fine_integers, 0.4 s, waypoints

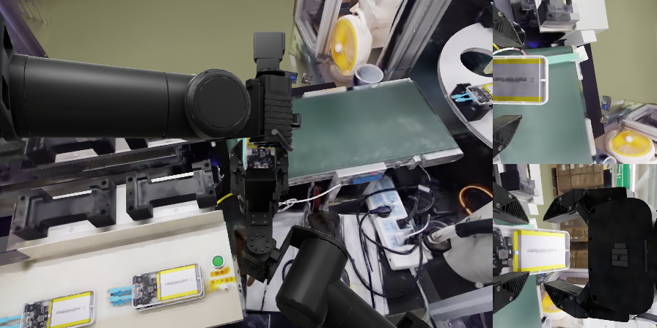R 524 96 310, 98 13 -15, 14 -99 0, 68. L 558 99 337, 56 7 -82, 13 -99 0, 91. Camera 139 70 853, 52 8 -85, 15 -99 0
52355,9584,31002,-23129,-1608,-19895,6758,55767,9888,33742,-29588,-1933,-9237,9128

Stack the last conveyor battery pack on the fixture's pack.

52290,9515,31007,-23134,-1573,-19861,4895,55940,10030,33019,-29548,-1896,-9278,5088
